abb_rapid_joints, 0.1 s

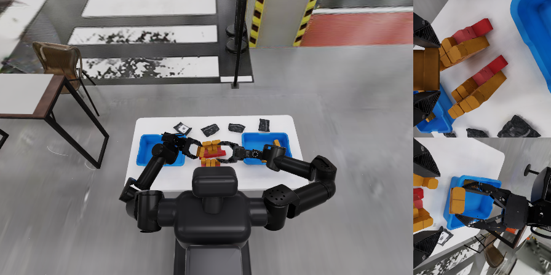R joints -64 -64 96 -111 -28 -9 13, 421 -41 251, 30 86 -42, 89 -10 44, 77. L joints -23 31 -27 -104 152 -5 81, 453 77 198, 11 -56 -82, 87 -35 36, 63. Camera -197 2 1437, 52 2 -86, 0 -100 -2
T_ROB_R: MoveAbsJ [-63.8,-63.8,95.6,-110.6,-28.4,-9.2,13.3], vmax, fine, tool0;
T_ROB_R: g_MoveTo 77.3;
T_ROB_L: MoveAbsJ [-23.1,30.8,-27.0,-103.9,152.1,-5.1,80.8], vmax, fine, tool0;
T_ROB_L: g_MoveTo 62.6;

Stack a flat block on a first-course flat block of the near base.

T_ROB_R: g_MoveTo 77.8;
T_ROB_L: MoveAbsJ [-23.8,30.1,-29.6,-106.4,153.0,-11.0,79.1], vmax, fine, tool0;
T_ROB_L: g_MoveTo 21.5;
